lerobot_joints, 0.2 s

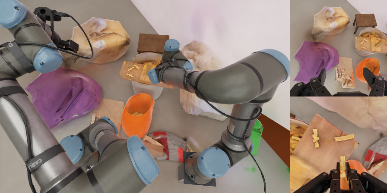R joints -56 -111 -111 -47 91 98, 527 -102 54, 0 0 -100, -89 -45 0, 16. L joints -46 -53 -111 -85 72 40, 369 361 433, 48 1 -88, 1 -100 -1, 87. Camera -137 -8 972, 50 2 -87, 8 -100 2
{"right_j1.pos": -55.8, "right_j2.pos": -111.3, "right_j3.pos": -110.6, "right_j4.pos": -47.0, "right_j5.pos": 91.3, "right_j6.pos": 97.5, "right_grip.pos": 18, "left_j1.pos": -45.7, "left_j2.pos": -53.0, "left_j3.pos": -110.7, "left_j4.pos": -85.2, "left_j5.pos": 72.3, "left_j6.pos": 39.9, "left_grip.pos": 99}

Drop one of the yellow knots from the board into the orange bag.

{"right_j1.pos": -50.9, "right_j2.pos": -110.2, "right_j3.pos": -113.0, "right_j4.pos": -45.5, "right_j5.pos": 91.2, "right_j6.pos": 102.0, "right_grip.pos": 18, "left_j1.pos": -45.7, "left_j2.pos": -53.0, "left_j3.pos": -110.7, "left_j4.pos": -85.2, "left_j5.pos": 72.3, "left_j6.pos": 39.9, "left_grip.pos": 99}
